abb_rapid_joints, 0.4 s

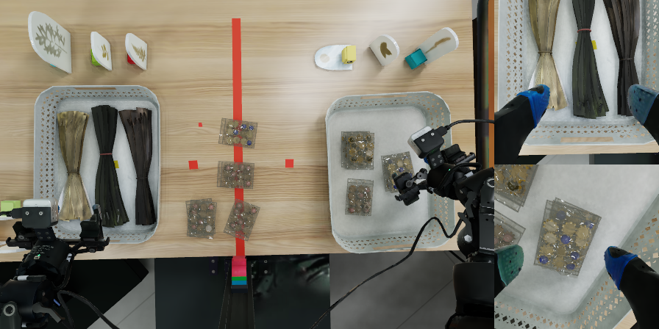R joints 28 54 -37 49 48 42 -47, 283 -365 76, 17 13 -98, 47 -88 -4, 70. L joints 37 -41 -24 114 -46 -2 50, 226 295 153, 57 -2 -82, -2 -100 1, 70. Camera 302 -13 855, 0 -1 -100, -3 -100 1
T_ROB_R: MoveAbsJ [28.3,54.1,-36.8,48.8,48.4,42.2,-47.5], vmax, fine, tool0;
T_ROB_R: g_MoveTo 70.0;
T_ROB_L: MoveAbsJ [37.1,-40.7,-23.7,114.1,-46.5,-1.9,50.4], vmax, fine, tool0;
T_ROB_L: g_MoveTo 69.6;

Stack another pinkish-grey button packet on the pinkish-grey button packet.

T_ROB_R: MoveAbsJ [16.4,60.3,-32.3,75.6,58.4,19.9,-55.9], vmax, fine, tool0;
T_ROB_R: g_MoveTo 71.2;
T_ROB_L: g_MoveTo 69.7;
